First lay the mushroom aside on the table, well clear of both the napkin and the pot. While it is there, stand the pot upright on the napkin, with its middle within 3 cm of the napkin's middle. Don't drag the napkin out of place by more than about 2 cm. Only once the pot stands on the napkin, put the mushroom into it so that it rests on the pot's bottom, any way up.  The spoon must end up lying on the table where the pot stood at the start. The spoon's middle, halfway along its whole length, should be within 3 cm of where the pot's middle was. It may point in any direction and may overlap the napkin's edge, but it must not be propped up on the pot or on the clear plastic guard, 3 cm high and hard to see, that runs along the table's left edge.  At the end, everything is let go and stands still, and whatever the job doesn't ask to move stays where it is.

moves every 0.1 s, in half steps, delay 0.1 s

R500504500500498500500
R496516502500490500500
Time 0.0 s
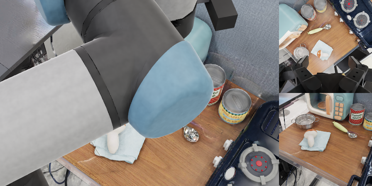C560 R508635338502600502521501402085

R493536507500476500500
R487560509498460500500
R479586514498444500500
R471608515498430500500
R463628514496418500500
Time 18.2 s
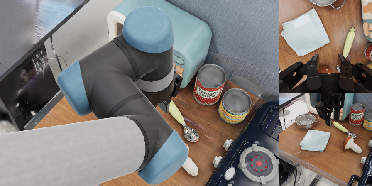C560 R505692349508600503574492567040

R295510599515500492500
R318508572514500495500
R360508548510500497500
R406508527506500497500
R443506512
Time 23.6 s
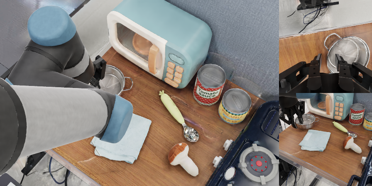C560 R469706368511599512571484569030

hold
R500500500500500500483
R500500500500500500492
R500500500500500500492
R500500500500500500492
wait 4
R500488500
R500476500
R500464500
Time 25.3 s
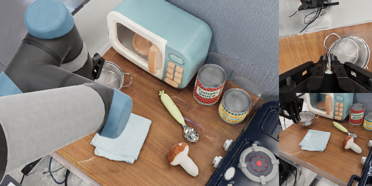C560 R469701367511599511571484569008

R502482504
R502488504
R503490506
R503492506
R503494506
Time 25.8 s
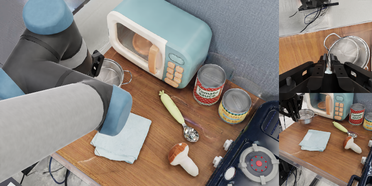C560 R469698367511599511571484569008

R502496504
hold
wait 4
R503502488498500498492
R506502475
R511502465
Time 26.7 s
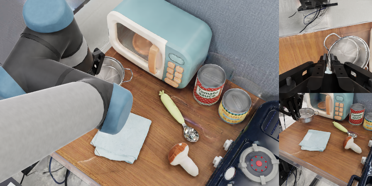C560 R469697368512599512571483569008

R510502463
R510502459
R512504457
R511504453
R511504451
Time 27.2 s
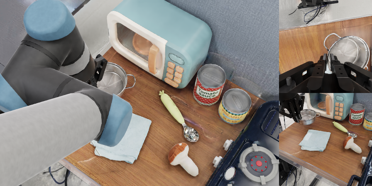C560 R471697363512599511571483569008

R513504450
R513504448
R513504448
R513504448
R511504449
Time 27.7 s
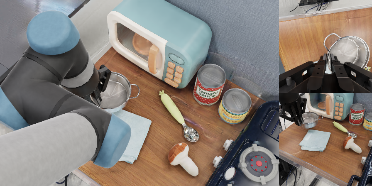C560 R474697356513599511571483569008

R511504449
R511504449
R511504451
R513506450
R513506450
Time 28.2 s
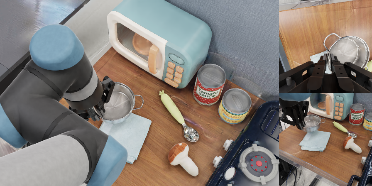C560 R476697349513599511571483569008

R513506448
R511506449
R511510451
R511514451
R511518453
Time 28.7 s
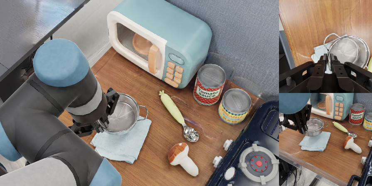C560 R478697342513599511571483569008

R510520457
R507530465
R502538476
R500534484
R499528490
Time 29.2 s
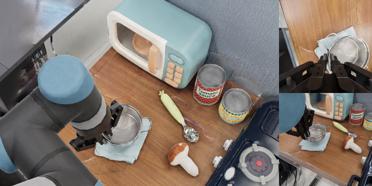C560 R480700336513599511571483569008

R497518492
R497512494498502502522
R496508496498502502522
R496506496498500500522
R496506496498500500522
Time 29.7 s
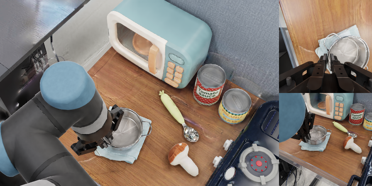C560 R480703336512599511571483568013

R498504498498500500512
hold
hold
hold
hold
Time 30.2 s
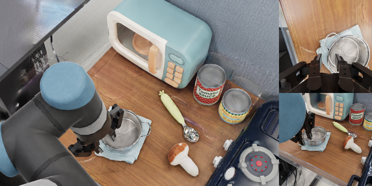C560 R480704335512599510571484569030

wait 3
R500486502
R500474502
R500466500
R500460500
R500456500
R500452500
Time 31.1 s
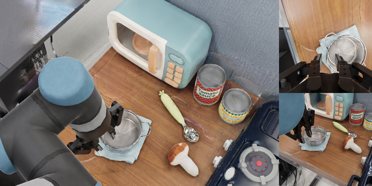C560 R480700335512599510571484569030

R500452500500500502500
R500450500496500504516
R500450500493500509516
R500462500493500507516
R500474500494500505516
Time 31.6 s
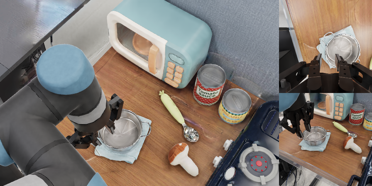C560 R480693335510599509571486569036

R500484500
R500492500
R500496500
hold
hold
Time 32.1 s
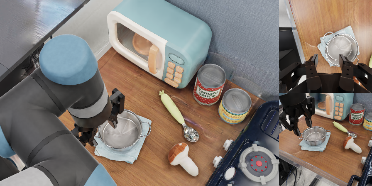C560 R480691335509599507571489569046

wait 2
R520498500
R572496501496500504500
R644498492493500507500
R716504472489500511500
R764514446487500515500
R718516448491500513500
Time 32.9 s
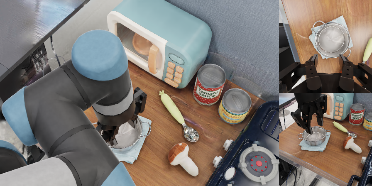C560 R494690335507600504572492569046

R710524429493500513500
R664526431495500511500
R617520446497500508500
R575514462
R540510478
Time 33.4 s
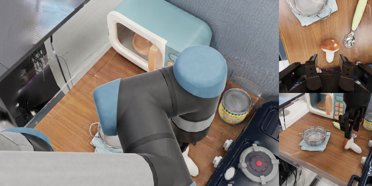C560 R523693326501600500572499569046

R521506488
R510504495
R506502497
hold
hold
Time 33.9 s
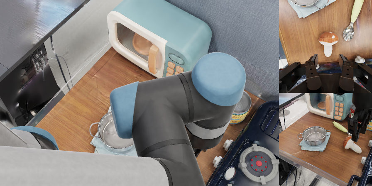C560 R527694324499600500572501569046

hold
R496500502
R496500502
R496500502
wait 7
R498512500500502500500
R494522503
R492532503500504498500
R492532505500506498500
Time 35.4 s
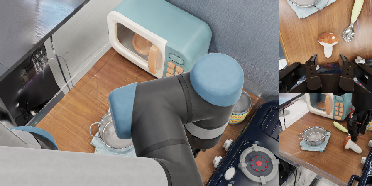C560 R526695324500600500572500569046

R494534503
R496534502
R496534502
R498532500
R498530500
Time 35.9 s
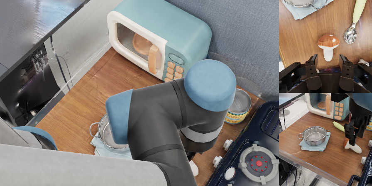C560 R525699325501600500574500567046

R498528500
R498524500
R498518500
R498518500
R500516500
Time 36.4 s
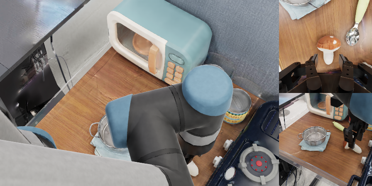C560 R525703325501600500574499567046

R500516500
R500516500
R500514500
R500514498
R500514498
